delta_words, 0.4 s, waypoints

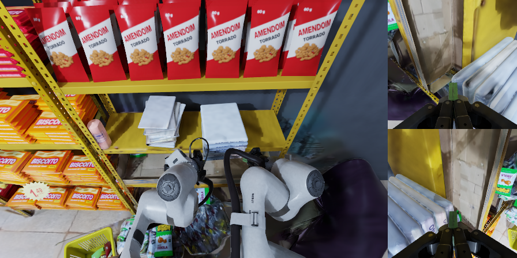R 203 716 448, -29 70 66, 0 69 -73, 0. L 12 719 443, 28 70 65, 0 -68 73, 0. Camera 752, -3 75 66, 100 3 0

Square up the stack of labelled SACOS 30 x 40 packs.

R left 36 down 13 away 10 tipnear 6 open 1 L right 34 down 11 away 8 tipnear 5 tipright 1 open 1
